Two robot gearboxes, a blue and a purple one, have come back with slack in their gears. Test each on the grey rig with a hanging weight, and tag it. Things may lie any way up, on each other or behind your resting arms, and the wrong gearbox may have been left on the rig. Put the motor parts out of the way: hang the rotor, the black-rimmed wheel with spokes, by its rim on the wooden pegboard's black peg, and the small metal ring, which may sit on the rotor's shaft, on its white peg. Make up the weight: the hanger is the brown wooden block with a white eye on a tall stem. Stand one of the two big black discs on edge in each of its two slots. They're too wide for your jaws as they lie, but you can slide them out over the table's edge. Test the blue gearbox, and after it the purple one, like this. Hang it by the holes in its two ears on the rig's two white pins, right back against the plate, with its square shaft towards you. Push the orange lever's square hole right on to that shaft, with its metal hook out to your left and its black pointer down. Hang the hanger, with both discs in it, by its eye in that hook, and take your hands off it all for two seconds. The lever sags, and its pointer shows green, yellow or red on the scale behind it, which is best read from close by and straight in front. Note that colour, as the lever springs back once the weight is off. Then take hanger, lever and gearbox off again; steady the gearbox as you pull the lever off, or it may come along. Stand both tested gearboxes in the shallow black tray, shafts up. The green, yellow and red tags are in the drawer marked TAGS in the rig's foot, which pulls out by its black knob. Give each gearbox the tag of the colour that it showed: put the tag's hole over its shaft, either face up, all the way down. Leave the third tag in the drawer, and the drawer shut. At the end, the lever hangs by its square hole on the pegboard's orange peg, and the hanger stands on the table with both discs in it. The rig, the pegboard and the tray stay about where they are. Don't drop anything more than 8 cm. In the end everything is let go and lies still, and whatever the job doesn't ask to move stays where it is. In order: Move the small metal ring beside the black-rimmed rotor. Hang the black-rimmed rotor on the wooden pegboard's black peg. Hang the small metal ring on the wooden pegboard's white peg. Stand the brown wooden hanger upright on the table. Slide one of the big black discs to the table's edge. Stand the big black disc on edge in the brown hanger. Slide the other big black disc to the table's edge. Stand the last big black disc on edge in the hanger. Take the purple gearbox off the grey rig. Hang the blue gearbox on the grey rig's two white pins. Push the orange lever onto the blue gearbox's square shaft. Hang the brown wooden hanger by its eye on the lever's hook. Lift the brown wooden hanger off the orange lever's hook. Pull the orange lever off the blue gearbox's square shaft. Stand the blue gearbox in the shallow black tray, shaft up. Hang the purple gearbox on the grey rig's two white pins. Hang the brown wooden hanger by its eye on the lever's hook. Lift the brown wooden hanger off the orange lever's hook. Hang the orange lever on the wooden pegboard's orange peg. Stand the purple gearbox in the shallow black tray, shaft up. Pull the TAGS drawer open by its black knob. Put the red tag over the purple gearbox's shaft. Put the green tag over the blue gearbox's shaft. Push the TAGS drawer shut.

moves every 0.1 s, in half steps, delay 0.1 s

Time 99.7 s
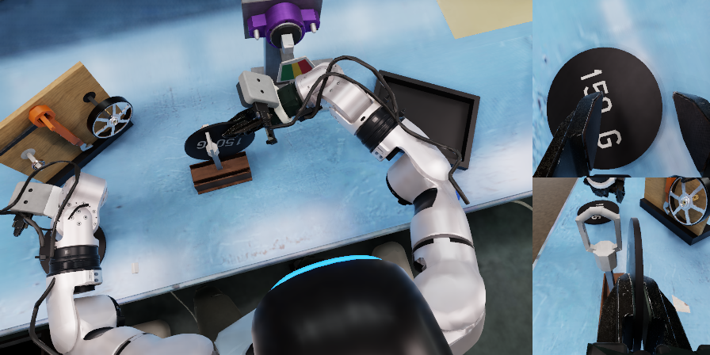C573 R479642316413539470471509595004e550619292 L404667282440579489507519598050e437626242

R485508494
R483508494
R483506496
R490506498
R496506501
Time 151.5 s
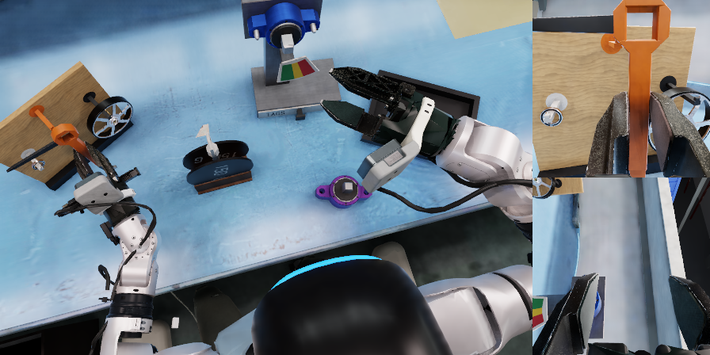C573 R515592309409505541499401510052e590609261 L422638308447482583584498554013e446639225

R525498465503456505500 L521468497492540482490
R525502467501456504500 L520468495492540482490
R527504468501456504500 L519466497492538482490
R520506480497472503500 L517466496492538482490
R510508492495486503500 L517464496492538482490e480460480
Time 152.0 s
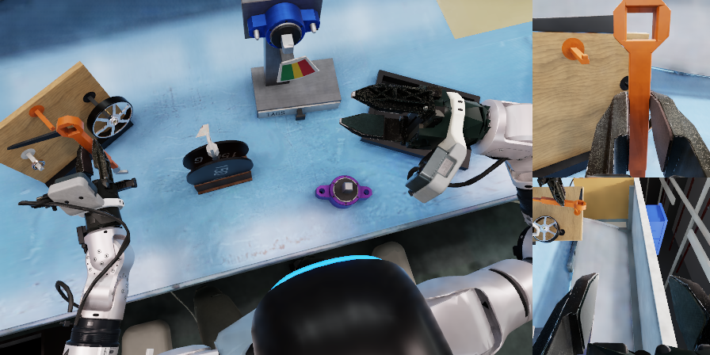C573 R520589301401501511500400503052e588613264 L428633308474495597596490525014e439630218

R504508499494496500500 L516464494492538482490e484462483
R502504500494498500500 L516462494494538482490
R501504502493500502500 L514462493494538484490
R501504502 L512462493492538483490
R501504502 L508464494492536483490
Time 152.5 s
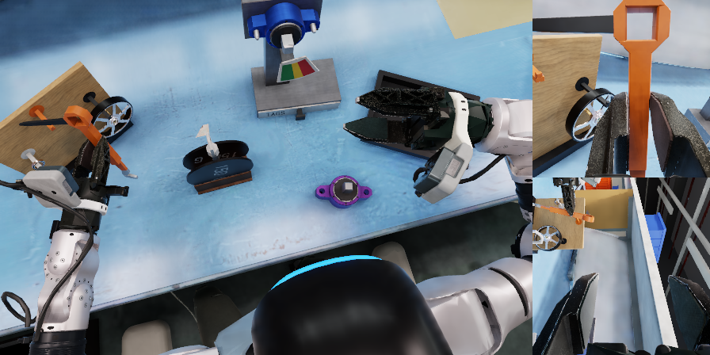C573 R520590300400500507500400504052e588613265 L434627307507504600597477494014e434620216

L508464494492536482490
L510464494492536482490
L510462492492536482490
L510462492492536482490
L510468492490536481490
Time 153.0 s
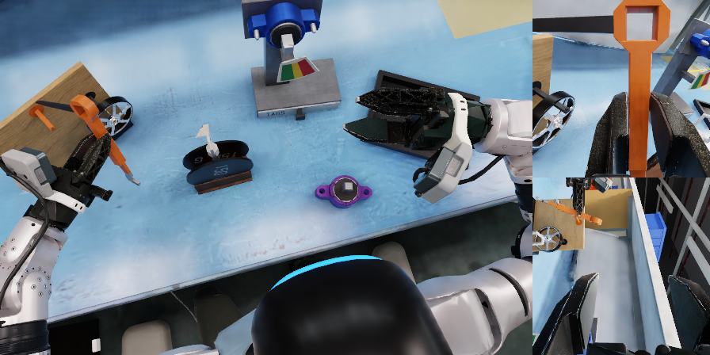C573 R520590300400500507501400506052e588613264 L439620306538508592588465467014e431612220

L513470491488536481490
L515474489488536482490
L519476488488538482490
L524478488486538482490
L528482487486536484490
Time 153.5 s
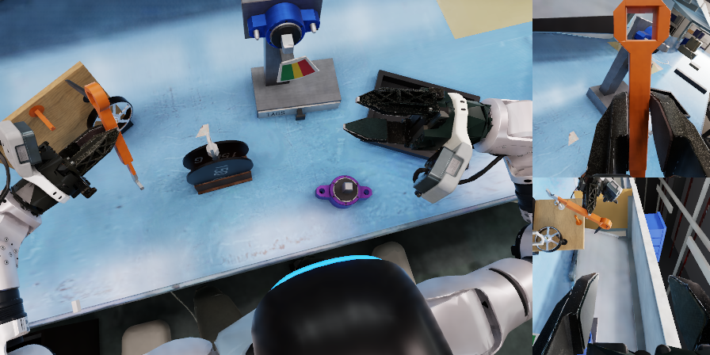C573 R520590300400500507501400506052e588613264 L446612305567506574567452443014e429607229

L535486484484536481490
L543484484486536482490
L552480484486536482490
L560480484488536484490
L569480483488534484490
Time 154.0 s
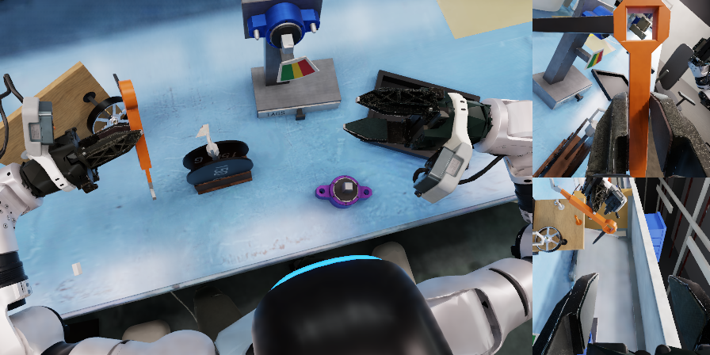C573 R520590300400500507501400506052e588613264 L457608302587504550542440432014e430606239

L551484486491524487490
L557482486493524486490
L566476486496524484490
L572474484496526484490
L572472484496526484490
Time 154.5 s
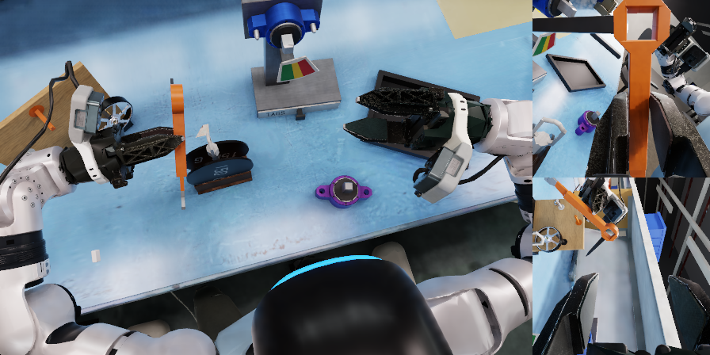C573 R520590300400500507501400506052e588613264 L471607299595500530522432430014e432608245

L575472482496528484490
L572472484496528484490
L572472484496526484490e526526544
L572472484494526484490e531528547
L566470484496524484490
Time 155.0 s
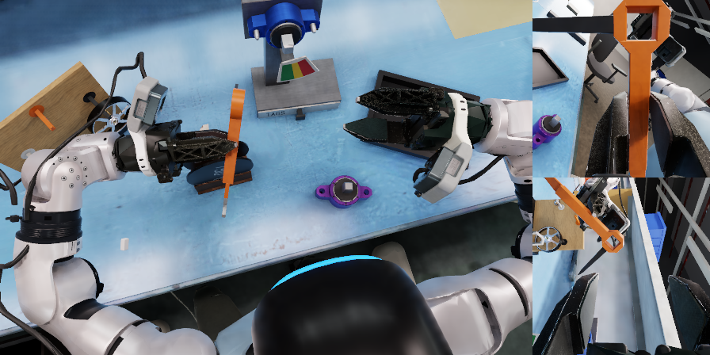C573 R520590300400500507501400506052e588613264 L489604296599492509501427432014e435611253

L540474490499516489490
L532478490499514489490
L531480491498512491490
L533478492499512489490
L526480494498510491490e523514522
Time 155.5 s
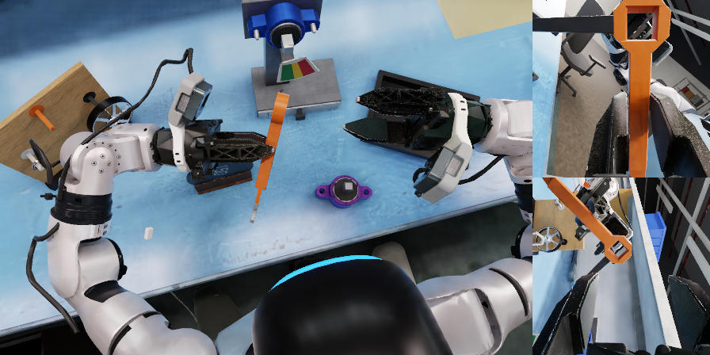C573 R520590300400500507501400506052e588613264 L499602294599488497489426434014e440615260

L520482495498510491490e522514520
L513480497500506492490
L510484501500504494490
L511482499500504494490
L513480499500506492490
